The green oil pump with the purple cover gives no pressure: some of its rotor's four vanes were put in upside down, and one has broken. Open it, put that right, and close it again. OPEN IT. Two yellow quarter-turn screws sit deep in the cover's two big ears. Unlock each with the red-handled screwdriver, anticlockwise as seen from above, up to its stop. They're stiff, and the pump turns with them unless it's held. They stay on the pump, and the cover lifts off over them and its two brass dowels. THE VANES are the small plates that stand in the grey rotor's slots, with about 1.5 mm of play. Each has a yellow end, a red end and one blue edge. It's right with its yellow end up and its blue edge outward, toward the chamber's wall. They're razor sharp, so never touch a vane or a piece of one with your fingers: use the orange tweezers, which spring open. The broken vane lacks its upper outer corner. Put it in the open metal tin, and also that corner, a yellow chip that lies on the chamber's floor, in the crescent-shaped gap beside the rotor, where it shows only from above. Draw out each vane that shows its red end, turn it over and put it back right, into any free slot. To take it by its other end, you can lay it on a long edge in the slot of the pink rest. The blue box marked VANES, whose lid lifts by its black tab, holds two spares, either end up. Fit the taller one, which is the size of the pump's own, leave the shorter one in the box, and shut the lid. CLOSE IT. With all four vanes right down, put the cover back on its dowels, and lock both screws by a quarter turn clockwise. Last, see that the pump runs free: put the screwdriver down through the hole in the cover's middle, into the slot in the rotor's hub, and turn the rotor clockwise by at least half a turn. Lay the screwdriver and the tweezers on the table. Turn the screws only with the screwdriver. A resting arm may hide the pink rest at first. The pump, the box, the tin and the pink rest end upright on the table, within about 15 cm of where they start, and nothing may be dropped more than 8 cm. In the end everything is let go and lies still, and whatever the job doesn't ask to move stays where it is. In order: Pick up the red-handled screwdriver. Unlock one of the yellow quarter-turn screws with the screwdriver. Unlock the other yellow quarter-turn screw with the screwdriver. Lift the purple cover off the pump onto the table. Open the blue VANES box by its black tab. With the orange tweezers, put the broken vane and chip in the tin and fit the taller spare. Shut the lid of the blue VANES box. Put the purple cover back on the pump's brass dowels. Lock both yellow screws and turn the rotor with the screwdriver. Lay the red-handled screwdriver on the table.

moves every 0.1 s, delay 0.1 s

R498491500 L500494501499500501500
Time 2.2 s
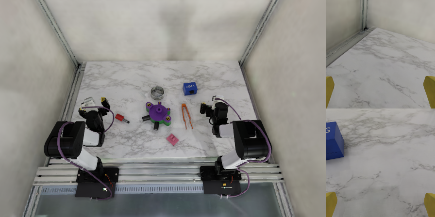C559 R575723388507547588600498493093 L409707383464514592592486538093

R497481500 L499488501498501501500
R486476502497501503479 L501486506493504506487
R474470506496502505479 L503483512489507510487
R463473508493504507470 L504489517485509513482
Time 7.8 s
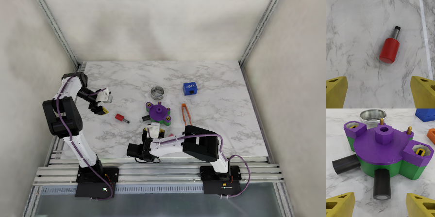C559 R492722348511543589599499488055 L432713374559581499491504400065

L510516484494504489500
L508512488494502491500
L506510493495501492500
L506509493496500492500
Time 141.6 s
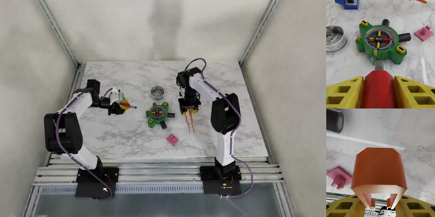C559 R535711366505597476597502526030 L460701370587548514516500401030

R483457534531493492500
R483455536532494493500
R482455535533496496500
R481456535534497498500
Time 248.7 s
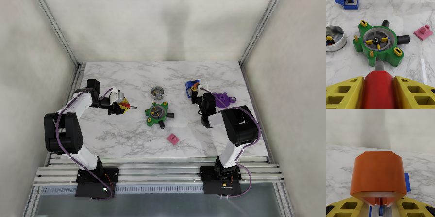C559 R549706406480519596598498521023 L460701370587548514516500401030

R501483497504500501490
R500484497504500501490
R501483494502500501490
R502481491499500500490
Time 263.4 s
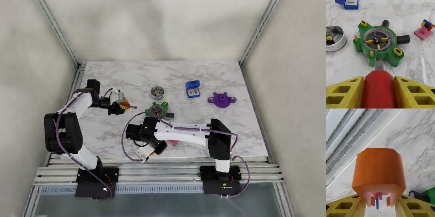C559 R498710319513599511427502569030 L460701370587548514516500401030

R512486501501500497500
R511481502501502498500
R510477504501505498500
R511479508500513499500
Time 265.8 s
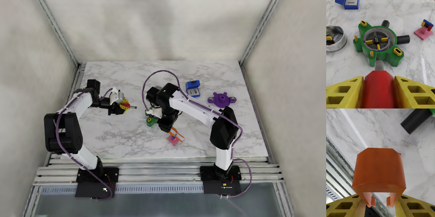C559 R511703341504599485551511585030 L460701370587548514516500401030

R516502502493529500500
R516502502493529500500
R515501502493529500500
R512499504494529501500
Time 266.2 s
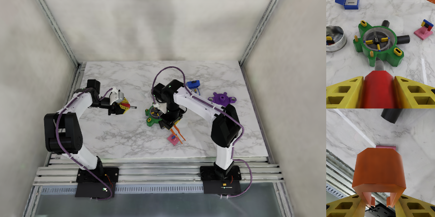C559 R515705344501598478573514567030 L460701370587548514516500401030

R511499505494529502500
R512500505494529502500
R511500505494529502500
R510499505495529502500
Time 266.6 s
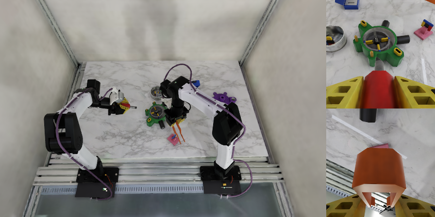C559 R519706347495596473589516543030 L460701370587548514516500401030

R510498505495529502500
R510498505495529502500
R510497506495529502500
R510497506495529502500
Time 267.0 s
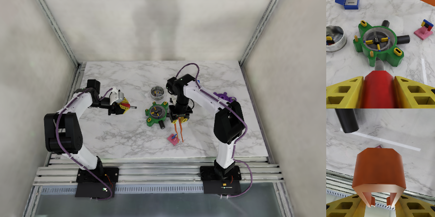C559 R522707350489595471597516516030 L460701370587548514516500401030

R510496505495529502500
R511497505495529502500
R511496505495529503500
R511496506495529503500
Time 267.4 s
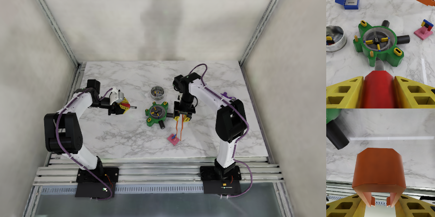C559 R526709354482593469598515487030 L460701370587548514516500401030

R511495506495529503500
R511495506495528503500
R512495506494528503500
R512496506494528503500
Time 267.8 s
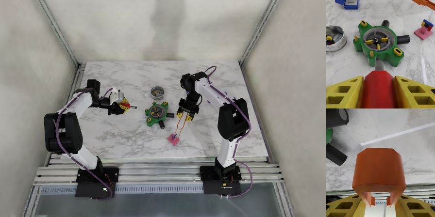C559 R530710357474591469591512459030 L460701370587548514516500401030

R513497506494528503500
R510503503495522503500
R506507501497516503500
R502509499498511503500
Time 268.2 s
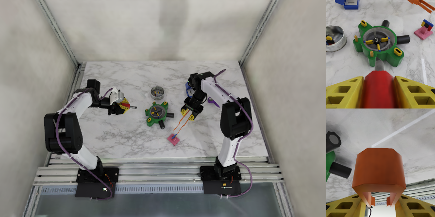C559 R535712360468590470579508439030 L460701370587548514516500401030

R501508499499508503500
R501504500500506503500
R502504499499505502500
R502505498498504502500
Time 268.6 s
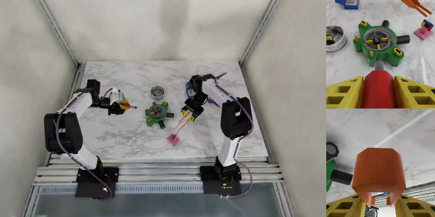C559 R535715360466589471576508435030 L460701370587548514516500401030

R503507496497503501500
R504509495495503501500
R504512495494503501500
R504511495495503501500
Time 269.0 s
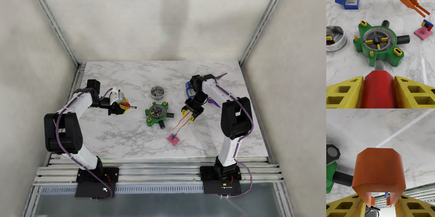C559 R535716361466589471575507434030 L460701370587548514516500401030

R503508494496502501500
R502505494497502501500
R501504495497502502500
R501504494497502502500
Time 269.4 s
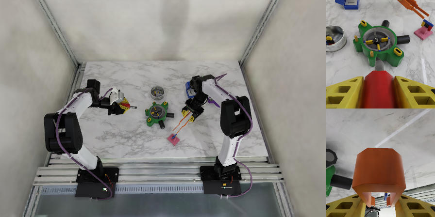C559 R535717361466589470574506434030 L460701370587548514516500401030

R501504495497502502500
R501503495497502501500
R500501498
hold
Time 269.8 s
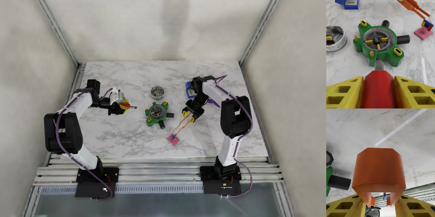C559 R536718360464588468573505432030 L460701370587548514516500401030

hold
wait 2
R504501501500501500500
R508501503499503499500
R507501503
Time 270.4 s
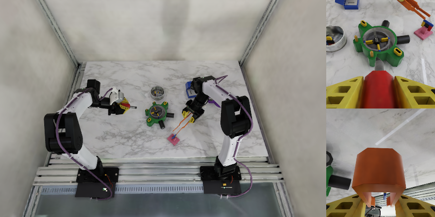C559 R537718360463587468572505431030 L460701370587548514516500401030

R504500502
R501504499498500499500
R500507498497499499500
R501511498495499498500
